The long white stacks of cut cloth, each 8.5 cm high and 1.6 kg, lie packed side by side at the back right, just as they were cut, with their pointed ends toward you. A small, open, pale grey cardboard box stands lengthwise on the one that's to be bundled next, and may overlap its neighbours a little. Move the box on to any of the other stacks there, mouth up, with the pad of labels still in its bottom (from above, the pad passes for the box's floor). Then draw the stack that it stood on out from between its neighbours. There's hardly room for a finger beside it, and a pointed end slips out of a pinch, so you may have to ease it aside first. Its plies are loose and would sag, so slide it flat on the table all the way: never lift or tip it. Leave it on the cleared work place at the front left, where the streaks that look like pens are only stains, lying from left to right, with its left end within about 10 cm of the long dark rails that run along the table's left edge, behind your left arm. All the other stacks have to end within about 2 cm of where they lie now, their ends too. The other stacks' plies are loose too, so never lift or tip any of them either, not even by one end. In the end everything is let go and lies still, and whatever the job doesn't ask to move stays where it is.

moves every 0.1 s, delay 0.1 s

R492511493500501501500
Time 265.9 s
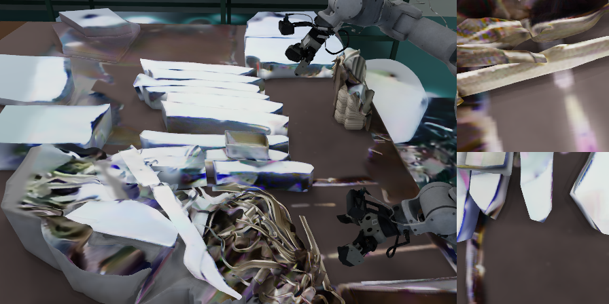C535 R543634555443582495494501600121e640608598 L560692428420557516518498598121e683690413

R484522486
R483527483501501500500
R483527484501502501500
R482527483
R483528483500501501500e487505487
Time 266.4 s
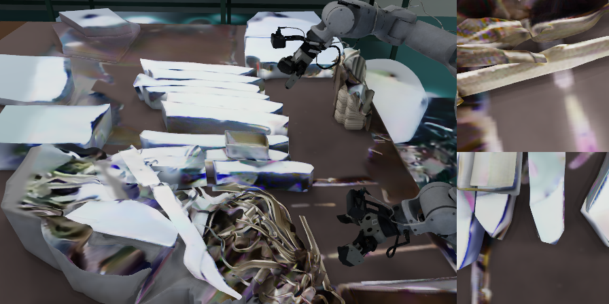C535 R535644548440580497496501600121e635611594 L560692428420557516518498598121e683690413

R483527483500502501500e486505486
R483527483501502501500
R483526483
R483528483501501501500
R482527483
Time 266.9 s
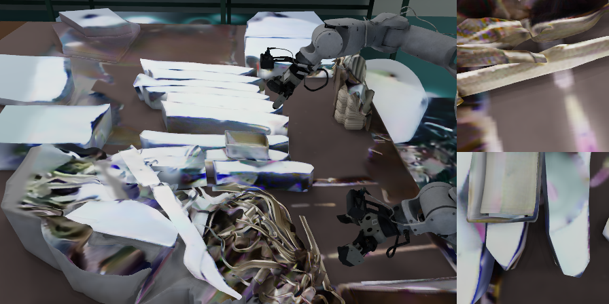C535 R526656540438578499499501600121e628615587 L560692428420557516518498598121e683690413

R485526483500501500500
R491516489
R492513491500501500500
R490512492
R492513492501501501500
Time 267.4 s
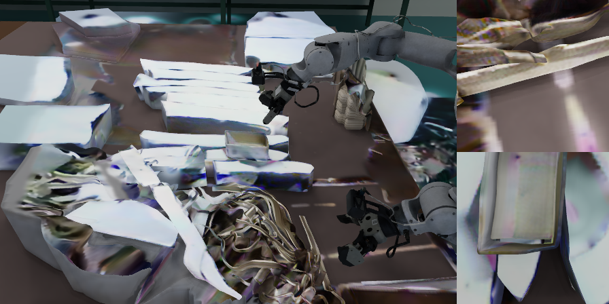C535 R520666535437578501502500600121e623619580 L560692428420557516518498598121e683690413

R494510493
R495508494
R495507496
R496506496
R497506496
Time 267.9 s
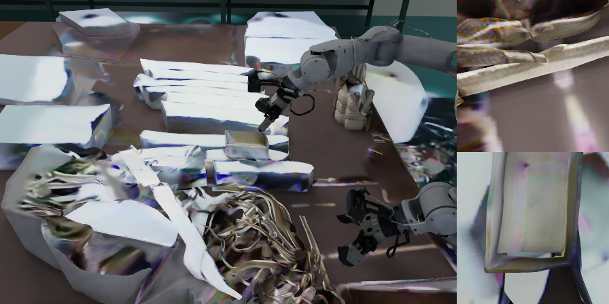C535 R517670532436577502502500600121e620622576 L560692428420557516518498598121e683690413

R496506496500500501500
R496506497
R498504498
hold
hold
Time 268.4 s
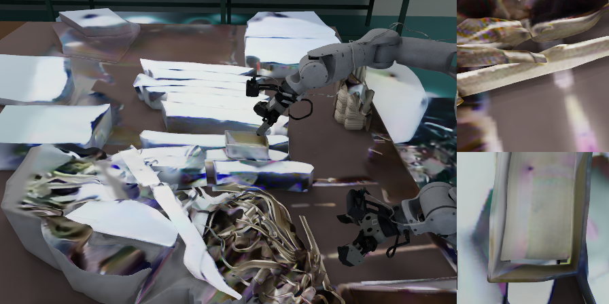C535 R515672531436577502503500600121e619623574 L560692428420557516518498598121e683690413

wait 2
R493512502500501498500
R486523505500502497500
R490520504500502498500
R493518501500501498500
R492517500500500497500
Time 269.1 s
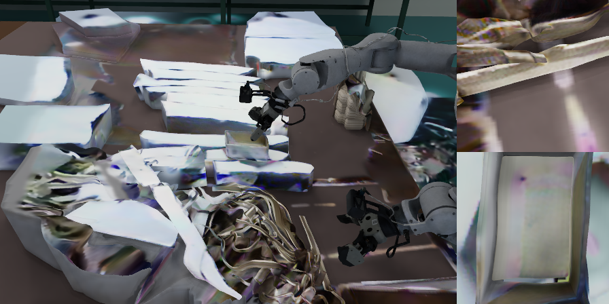C535 R511678532438578503504499600121e618626570 L560692428420557516518498598121e683690413

R493518501
R496512500
R497510499
R497509500499500499500
R497510500
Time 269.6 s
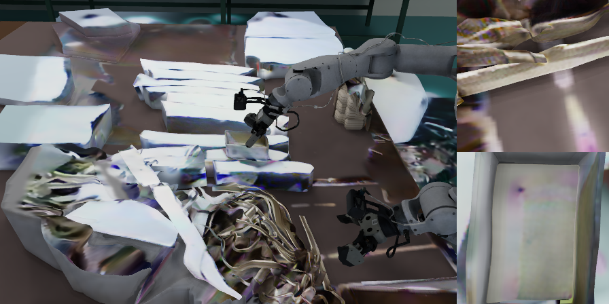C535 R508685532440580503504500600121e616628565 L560692428420557516518498598121e683690413

R497508500
R498507499500500498500
R498506499
R498506500
R499506499
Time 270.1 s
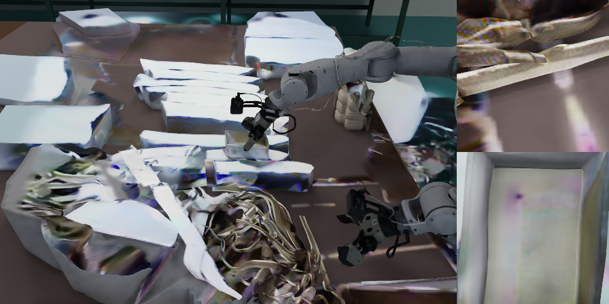C535 R506688533441581503504500600121e615629562 L560692428420557516518498598121e683690413

R500504500
hold
hold
hold
R500501500500500500460
R500500500500500500460
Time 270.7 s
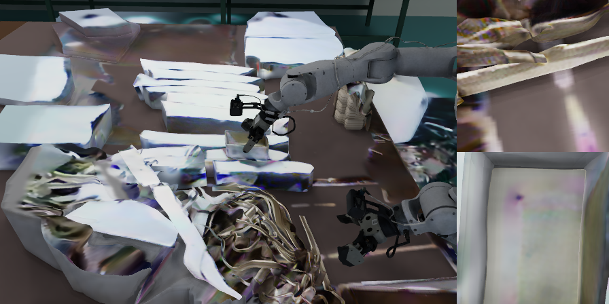C535 R506689532441581503504500600115e615630561 L560692428420557516518498598121e683690413

R500500500500500500460
R500501500500500499478
R501501500500500499489
hold
hold
